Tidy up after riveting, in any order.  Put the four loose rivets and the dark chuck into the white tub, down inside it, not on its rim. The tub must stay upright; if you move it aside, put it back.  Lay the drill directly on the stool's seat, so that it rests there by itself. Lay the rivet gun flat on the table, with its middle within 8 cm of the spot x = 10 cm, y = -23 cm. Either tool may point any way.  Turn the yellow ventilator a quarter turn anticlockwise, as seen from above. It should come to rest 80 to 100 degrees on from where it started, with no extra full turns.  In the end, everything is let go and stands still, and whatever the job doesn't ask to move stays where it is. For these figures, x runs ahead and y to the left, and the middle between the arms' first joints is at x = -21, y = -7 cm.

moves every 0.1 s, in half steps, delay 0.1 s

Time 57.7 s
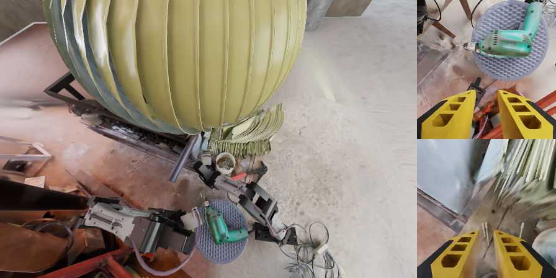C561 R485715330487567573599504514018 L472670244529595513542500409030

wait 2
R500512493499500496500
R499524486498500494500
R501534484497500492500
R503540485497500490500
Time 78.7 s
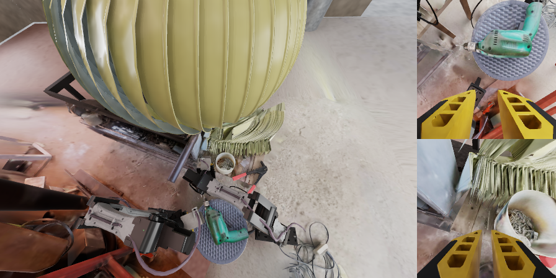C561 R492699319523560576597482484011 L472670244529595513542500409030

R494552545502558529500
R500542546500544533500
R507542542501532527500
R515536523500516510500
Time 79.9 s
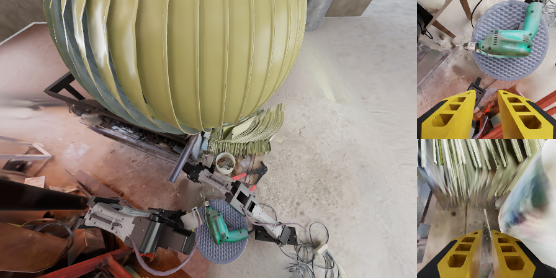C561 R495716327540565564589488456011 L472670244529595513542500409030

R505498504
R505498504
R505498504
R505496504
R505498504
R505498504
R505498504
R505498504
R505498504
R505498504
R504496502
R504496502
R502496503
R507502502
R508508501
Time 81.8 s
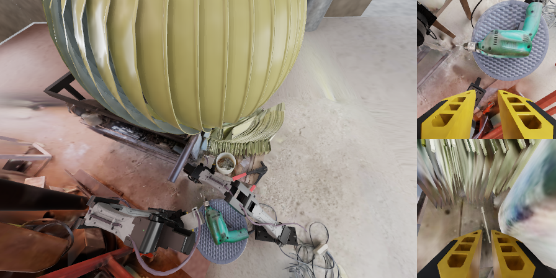C561 R496719326541565564589487456011 L472670244529595513542500409030

R510522497497500492500
R510522497497500492500
R508514497496500495500
R505506496
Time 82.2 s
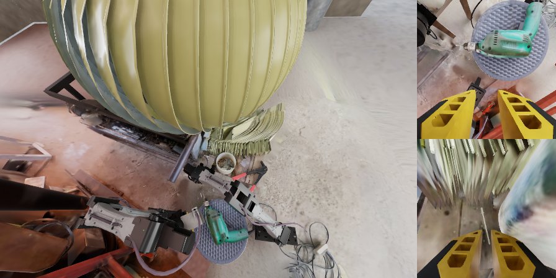C561 R497719326542564564589487455011 L472670244529595513542500409030

R505506496
R503506498
R503508498
R503508498
R502506499
R502506499
R502506499
R502506499
R502506499
R502506499
R502508499
R502506499
R502506499
R503514498
R503520498
R503520498498500497495
R506520495496500495495
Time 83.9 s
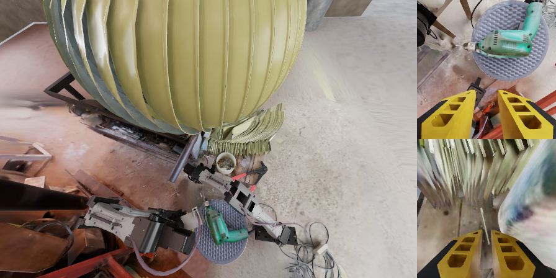C561 R497719326542564564588486455009 L472670244529595513542500409030

R504518495496500495495
R504518495
R501518494
R501518494
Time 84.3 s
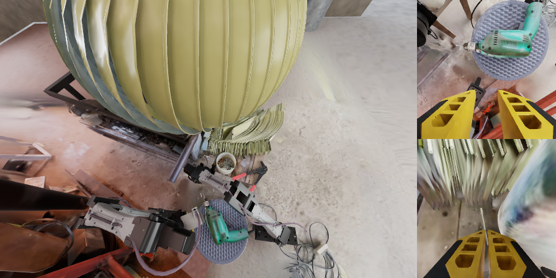C561 R497719327543563565588486455001 L472670244529595513542500409030

R501518494
R487476493505492491506
R471432489518482484500
R453406481528472474500
R434384470537462469500
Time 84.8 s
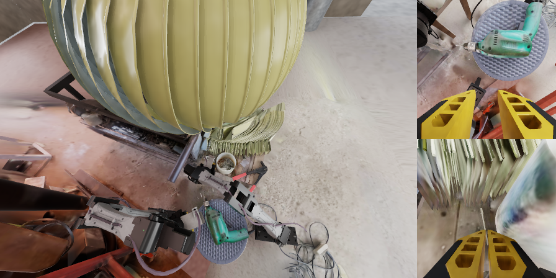C561 R497718326545559567589481458001 L472670244529595513542500409030

R440368461526454475500
R459354456515452481500
R506342462495452486500
R541344471477452490500
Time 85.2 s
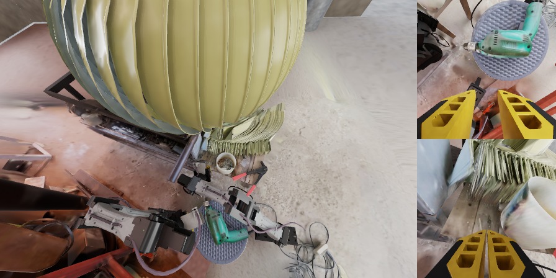C561 R489706319534548581593472478000 L472670244529595513542500409030

R563370474457458493500
R567400479444462495500
R561436481436466502500
R549458482436468509500
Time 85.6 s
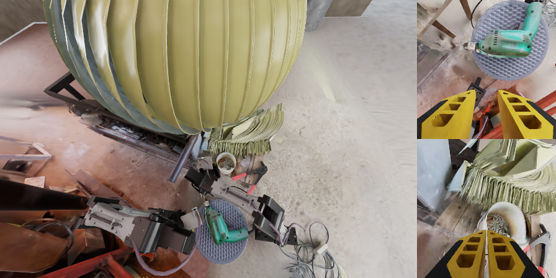C561 R501687317524563574593464500000 L472670244529595513542500409030

R531470488438468517500
R519468495441468525500
R508478501446464531500
R500490507448460535500
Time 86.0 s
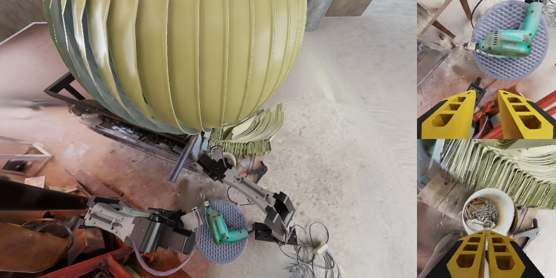C561 R512688317518585549592468521000 L472670244529595513542500409030

R497508515455454540500
R494524525462452542500
R486548531476456538500
R485572527485462529500
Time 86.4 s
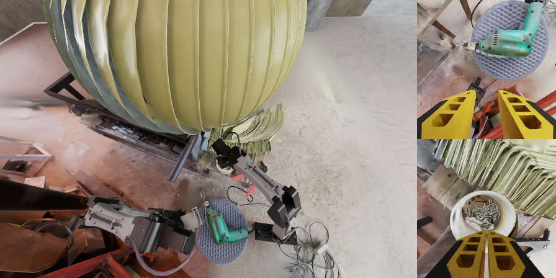C561 R517691324498595532592489538000 L471670244529595513542500409030

R486576501485472517500
R491564485485484507500
R487530483491490505500
R484508489496494508500
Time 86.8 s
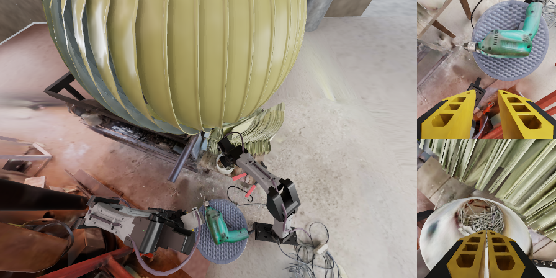C561 R518703326491597524588497548000 L471670244529595513542500409030

R485502494499498508500
R485508494499500508500
R485506494499500508500
R485502494499500508500
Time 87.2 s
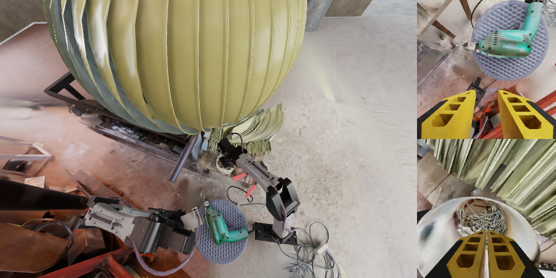C561 R518705326490597523587497548000 L471670244529595513542500409030

R485498494499500508500
R485498494498500507500
R485498494498500507500
R485498494499500508500
R485496494499498508500
R485496494499498508500
R485494494499498508500
R485494494499498508500
R485494494499498508500
R485494494499498508500
R485494494499500508500
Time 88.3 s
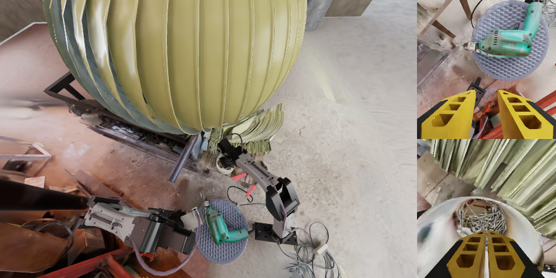C561 R518706326490597523588497548000 L471670244529595513542500409030

R488496494499500506500
R491494495
R492494496
R492494496
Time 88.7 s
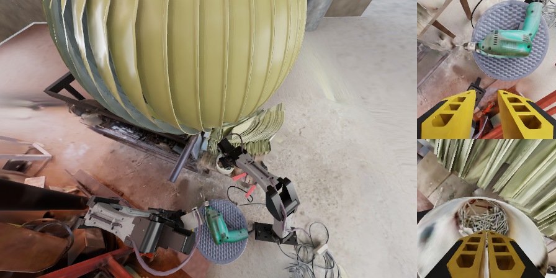C561 R517706325489597523588499548000 L471670244529595513542500409030

R492494496
R492494496
R493494498
R496494498
R497494500
R497494500
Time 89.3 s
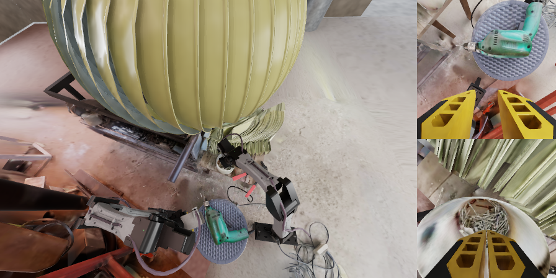C561 R517706325488597522588500548000 L471670244529595513542500409030

R497494500
R497492500
R497494500
R497494500
R497494500
R497492500
R494458495504498505514
R490424487505498506507
R480384500516504511500
R465346524532510518500
R439350529551520521500
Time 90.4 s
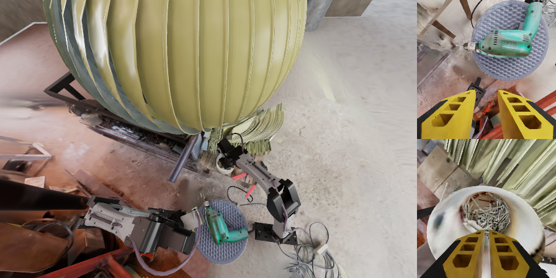C561 R516700323487597522588501547004 L471670244529595513542500409030

R428376518562528518500
R412430507564534511515
R421478495560542502515
R436512496554550499508
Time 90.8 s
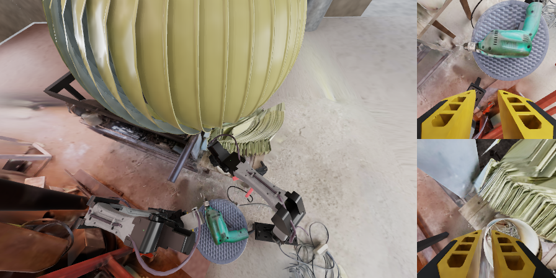C561 R499683326477582552591500541015 L471670244529595513542500409030

R447522500556554500500
R460544508551558504500
R470562508545562506500
R497590520530566507500
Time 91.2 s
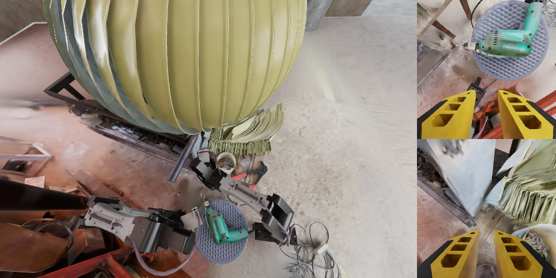C561 R483687324485563576598498521019 L471670244529595513542500409030

R520608530517570509500
R537602535498560517500
R542582538488548527500
R534544534491532522500
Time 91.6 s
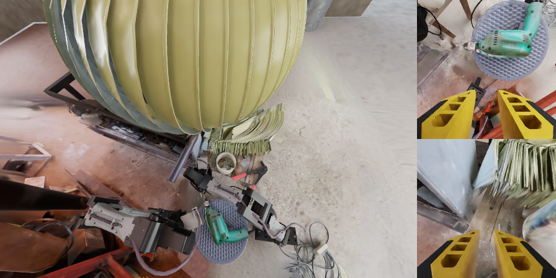C561 R484709324505562578600499495019 L471670244529595513542500409030

R522530529496520511500
R511528511498510501500
R507526502
R508514504
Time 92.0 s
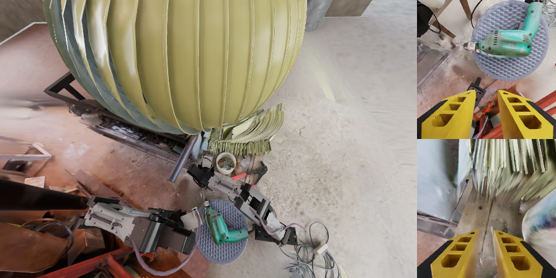C561 R488714327508566575599505485019 L471670244529595513542500409030

R508510504
R510512503501502494500
R508510504501502494500
R508510504501502494500
R508510504501502494500
R508510504501502494500
R508510504501502494500
R508508504501502494500
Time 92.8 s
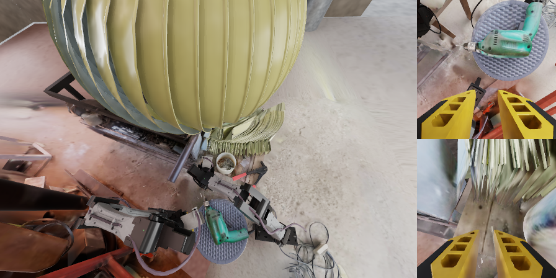C561 R488715327508566575599506484019 L471670244529595513542500409030

R506504505
R506498505
R506496505
R506496505
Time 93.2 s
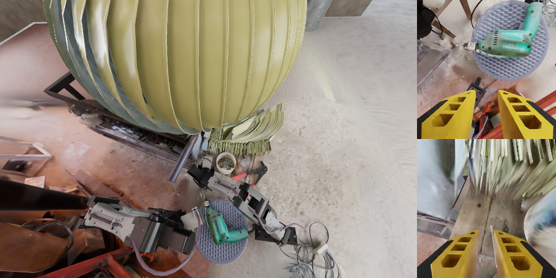C561 R488716327509566575599505484019 L471670244529595513542500409030

R506494505
R506496505
R506496505
R506496505
R506496505
R506496505
R510500510502500496500
R514506515502498493500
R515516513500498493500
R516526508497498490500
R514534499494500489500
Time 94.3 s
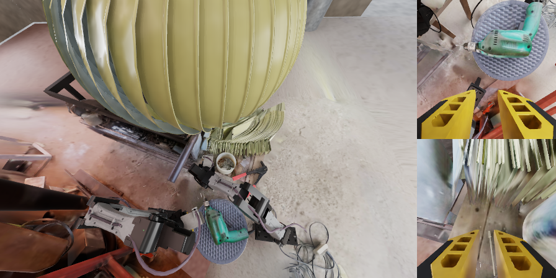C561 R489717329510565575599503484019 L471670244529595513542500409030

R509536495495500491500
R506522495498500494500
R505520496
R501512494497500500500
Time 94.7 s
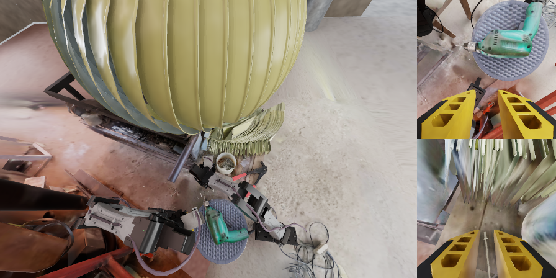C561 R491719329512565575599500484019 L471670244529595513542500409030

R498504494498502501500
R498504494
R498504494
R498504494
R496504495
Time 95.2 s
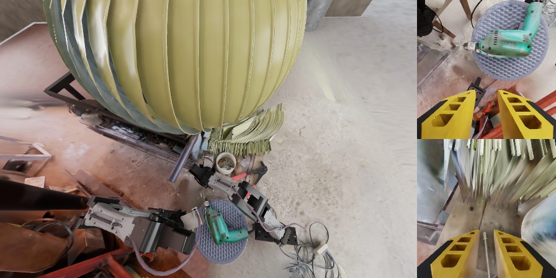C561 R491719329513565575599500483019 L471670244529595513542500409030

R496504495
R496504495
R496504495
R496504495
R495504494
R495504496
R496504498
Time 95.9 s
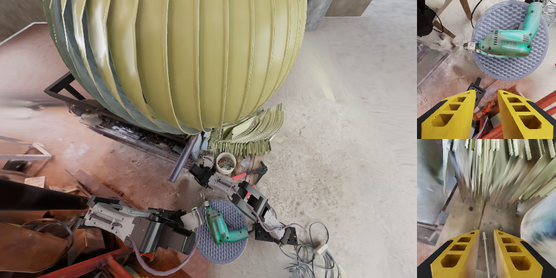C561 R491719329513565575598501482019 L471670244529595513542500409030

R496504498
R496504498
R496504498
R496504498
R496504498
R496502498
R497504500
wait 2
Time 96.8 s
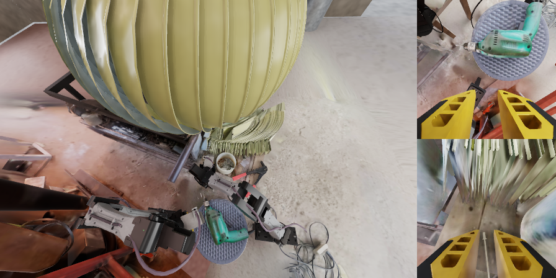C561 R491719329513565575598500482019 L471670244529595513542500409030

R500508497498498501495
R500512497497498500495
R500512497497498500492
R499512496497498500494
R499512496497498500495
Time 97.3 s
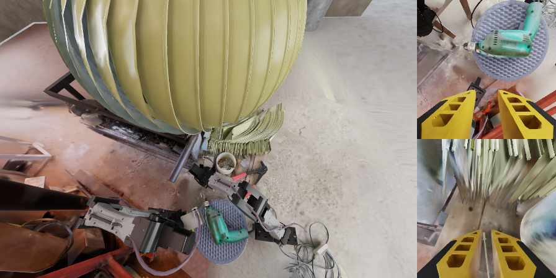C561 R491719329514565575598500482010 L471670244529595513542500409030

R499512496497498500495
R499512496497498500495
R499512496
R499512496
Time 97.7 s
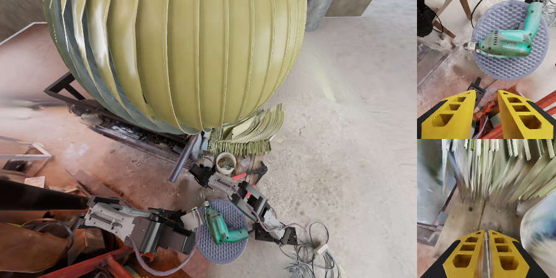C561 R491719329514565575598500482004 L471670244529595513542500409030

R499512496
R493476498507496487506
R486440498518494474500
R475402497524488466500
R463366498532482466500
R478348504514472479500
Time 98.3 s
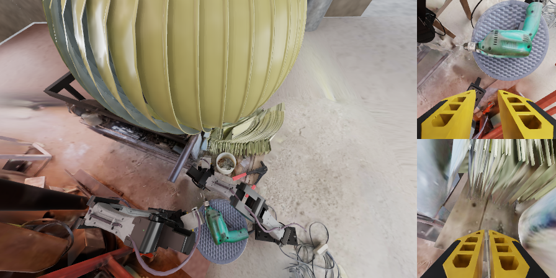C561 R489717327517561577599489487004 L471670244529595513542500409030

R500344503494464492500
R519334498475460507500
R529330495463460518500
R542354493456460518500
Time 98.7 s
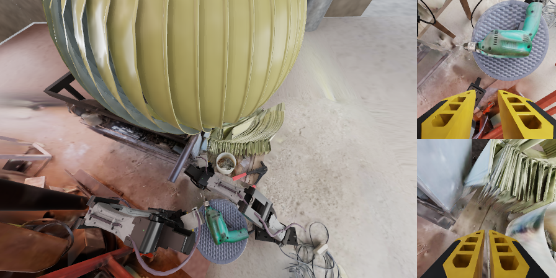C561 R489703324510568573597478506004 L471670244529595513542500409030

R537374492455460520500
R541390491457458520500
R542394493461456522500
R556426495462454519500
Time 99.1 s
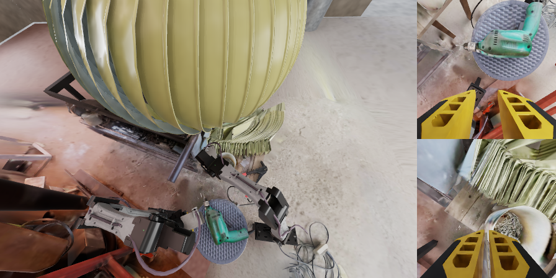C561 R500693323501588548595485526004 L471670244529595513542500409030

R566458497463454518500
R560496509475458514500
R550520522485462514500
R523544517496472511500
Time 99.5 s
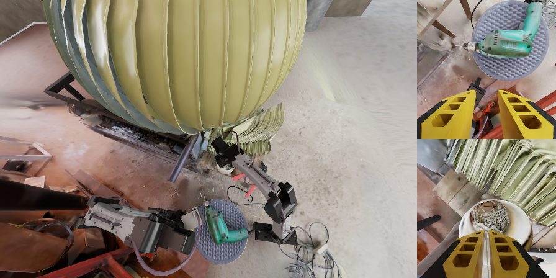C561 R513695325491596526591497542004 L471670244529595513542500409030

R503560513502484506500
R498556497498490501500
R502548486496494498500
R501516492
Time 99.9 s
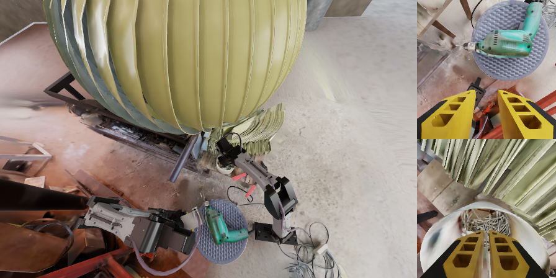C561 R516707326488597522588500548004 L471670244529595513542500409030

R497492500502496503500
R496486505505498504500
R496492505505500506500
R496490505506500505500
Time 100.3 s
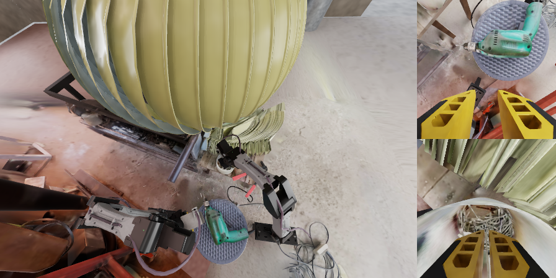C561 R516710325489597521588500548004 L471670244529595513542500409030

R498488501
R497484502
R496482505505500504500
R496482505505500504500
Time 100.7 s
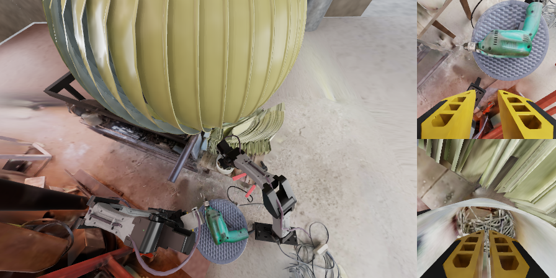C561 R516711325489597521588500548004 L471670244529595513542500409030

R496482505505500504500
R498480507505500504500
R498480507505500504500
R496482505505500504500
R496482505505500504500
R496480505505500504500
R496482505505500504500
R496482505505500504500
R496482505505500504514
R496482505505500504508
R499482506505500504500
R498482504
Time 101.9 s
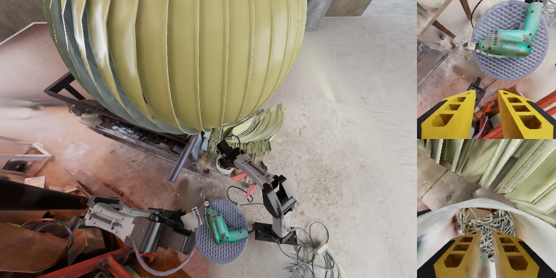C561 R516711325489597521588500548014 L471670244529595513542500409030

R500482503
R498482501
R498482501
R500444500506500505500
R503406498509500505500
R509374495514502505500
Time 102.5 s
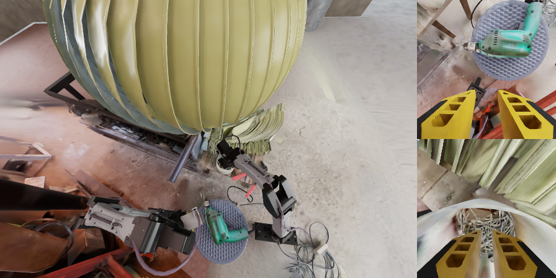C561 R517711324489598519588500548013 L471670244529595513542500409030

R510348503520504507500
R516338518535506519500
R525344526545508529500
R562374528552512535520
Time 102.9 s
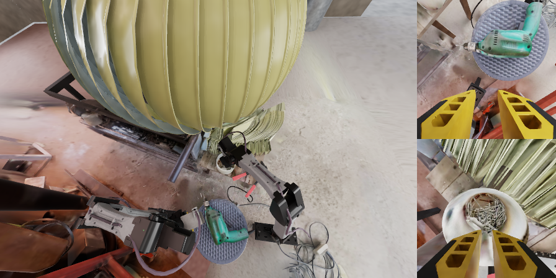C561 R518694324485595527588501548013 L471670244529595513542500409030

R600412519549516538520
R624464508543518533510
R625498502539518528500
R616550497529522515500
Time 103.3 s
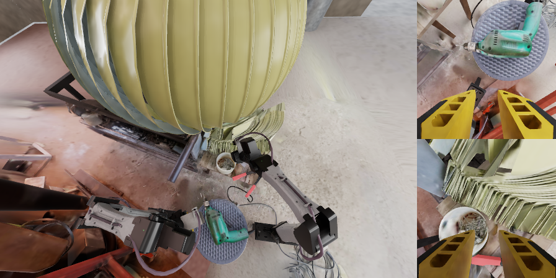C561 R533682330472577557593507537032 L471670244529595513542500409030

R609586497522530503500
R572606492513528490500
R544608489508528481500
R523582500501520484500
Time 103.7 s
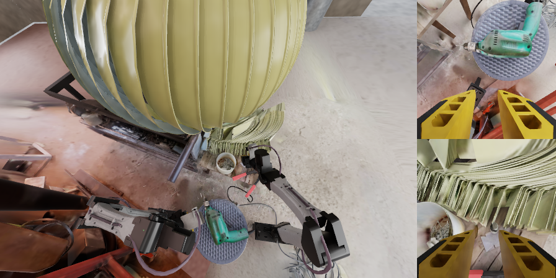C561 R548696331477567571597506525032 L471670244529595513542500409030

R512566503490512487500
R510530507494506492500
R505502509
R508496507503504498500
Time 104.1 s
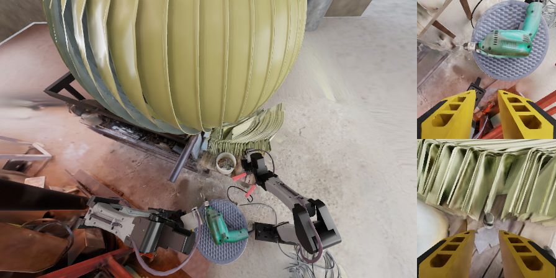C561 R549708330484571568598502521032 L471670244529595513542500409030

R511504501499504498500
R510504500
R507504500
R506500501
